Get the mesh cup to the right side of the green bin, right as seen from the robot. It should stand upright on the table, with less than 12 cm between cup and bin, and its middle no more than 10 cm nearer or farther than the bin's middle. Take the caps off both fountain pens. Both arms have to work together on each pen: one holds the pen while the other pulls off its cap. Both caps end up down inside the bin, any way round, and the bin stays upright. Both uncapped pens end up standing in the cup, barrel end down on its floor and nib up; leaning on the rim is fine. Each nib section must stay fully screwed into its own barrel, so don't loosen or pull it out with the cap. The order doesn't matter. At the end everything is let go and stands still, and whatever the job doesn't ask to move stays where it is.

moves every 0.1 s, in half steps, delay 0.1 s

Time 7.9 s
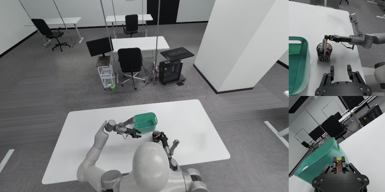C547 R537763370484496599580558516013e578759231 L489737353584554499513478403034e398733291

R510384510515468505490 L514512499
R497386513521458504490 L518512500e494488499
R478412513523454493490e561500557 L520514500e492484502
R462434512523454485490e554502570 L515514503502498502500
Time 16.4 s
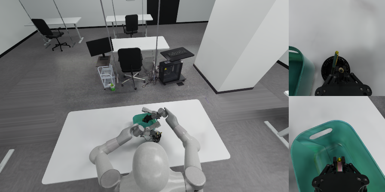C547 R490771406430570513518500598013e580725329 L528768366566572524539494408010e417731314

R476572501 L507538515501486494491
R480558500 L510530510499490494491e503510495
R486542501 L504526509501494496491e500500500
R488534501 L500526502
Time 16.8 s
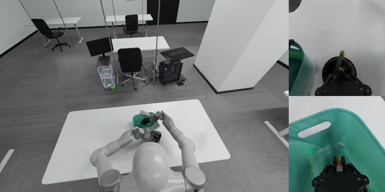C547 R485784406430570513518500598013e573729329 L530775370566569530547493412010e417735312

R494528501 L496520501
R496520499 L498514500
R496508499 L498508500
R498504498 L498504500
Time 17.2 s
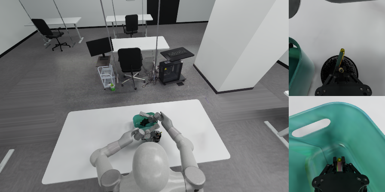C547 R484788406430570513518500598013e570730329 L530778370566568531547494412010e417736311

R500502500
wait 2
R500502500500500500515 L498500500500500500514
R500502500500500500515 L500500500500500500511
R500502500500500500512 L500500500500500500508
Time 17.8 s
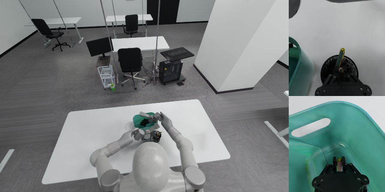C547 R484789406430570513518500598018e570730329 L530779370566568531547493412014e417736311

hold
hold
hold
hold
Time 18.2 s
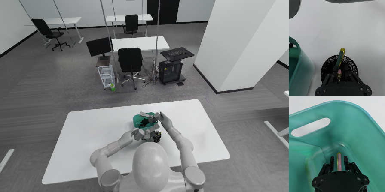C547 R484789406430570513518500598026e570730329 L530779370566568531547493412019e417736311

R498492500 L498494498
R494484499 L495488497
R494452499 L486468493
R495426503 L478452492
R506394507 L462428496504506501500
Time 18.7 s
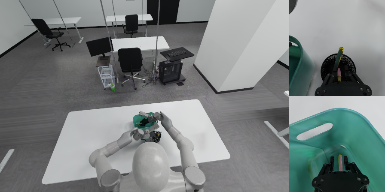C547 R483784406431571512518501598026e571728329 L528775368566569530547493412019e415734311

R517378505 L452412496507514503500
R542382497502504510500 L433400500513520505500
R561394487501508516500 L418398499518526506500
R589432467498516527500 L407404495520524508500
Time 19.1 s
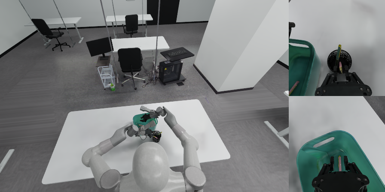C547 R488762405428568514520501598026e581725328 L517758366568569525536499407019e405723309

R602454450495520536500 L402408490521522510500
R617490434493522536500 L406414483521520510500
R616500430493520534500e593572370 L413416484522516510500
R615516427493516532500e577558363 L436436485516512509500
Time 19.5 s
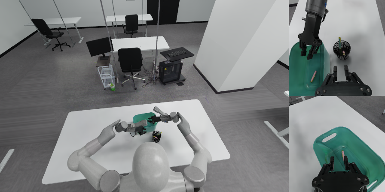C547 R508753395416549523531510594026e603734311 L498740363568570523519514403019e393707300

R611522425494516532500 L457452491511506506500
R611538425494516528500 L481474496507504503500
R607548426493512526500 L494490499
R602554431494508522500
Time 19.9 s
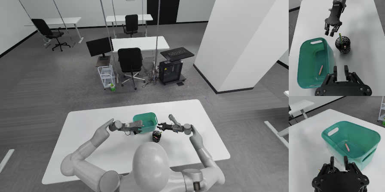C547 R530756380409529531537521590026e616741285 L490732362567570525514521403019e389702294

R597556438494508520500
R573544458495506513500
R550534473495504507500e501502467
R524512489e497506484
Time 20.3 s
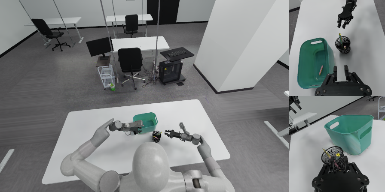C547 R546765370408518534538528588026e622739270 L490732361567570525514521403019e389702294

R508504498
hold
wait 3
R492498502
R485500505
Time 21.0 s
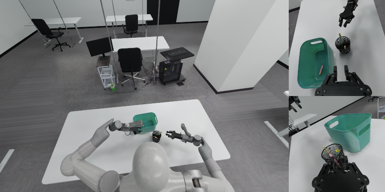C547 R548767369408517535538529588026e621740268 L490732361567570525514521403019e389702294

R467504509498498500500
R455508511
R454508514
R457510511
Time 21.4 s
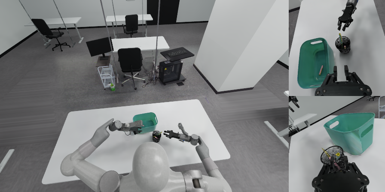C547 R542768371408518534538530588026e619742270 L490732361567570525514521403019e389702294

R465512509
R471514506
R479510507
R484508503
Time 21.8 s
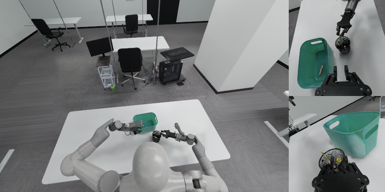C547 R535770373407517534538530588026e615746273 L490732361567570525514521403019e389702294

R495504503
hold
hold
hold
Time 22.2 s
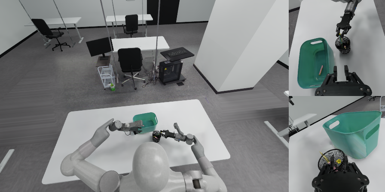C547 R534771373407517534538530588026e615746274 L490732361567570525514521403019e389702294

hold
R498500498498498500474 L500500500500500500514
R500500498498498500474 L500500500500500500514
R500500500500500500485 L500500500500500500510
R500500500500500500487
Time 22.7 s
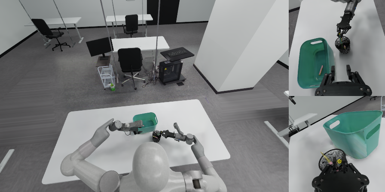C547 R534771373407517533537530588013e615746274 L490732361567570525514521403031e389702294

R500500500500500500487
R500500500500500500487
hold
R502494500 L502502502
R502490500 L505504503
R508470500 L511510506
R515454501 L516516509
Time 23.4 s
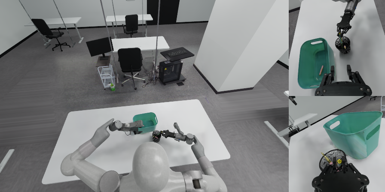C547 R534770373407517533537531588013e615745274 L491732362567570525514521403032e389702294

R527428502508498498490 L522524510
R535414499512496498490 L525526511
R521402492521494493490 L529530512
R501398485528490488490 L530532514
